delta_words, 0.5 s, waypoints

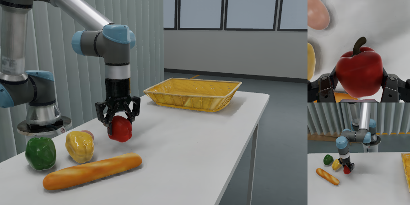R -108 332 868, 0 100 0, 84 0 54, 66. Camera 393, 0 27 96, 100 0 0

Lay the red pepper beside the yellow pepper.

R left 17 down 4 near 16 cw 9 close 41
